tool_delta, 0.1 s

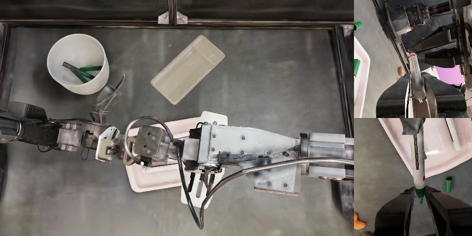R 62 575 54, 7 100 -2, 26 0 96, 9. L -22 578 70, 99 -2 -17, -6 -97 -24, 12. Camera 703, 1 97 25, 100 -1 0

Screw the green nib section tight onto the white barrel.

R508500498500502500491 L501500500500500500488
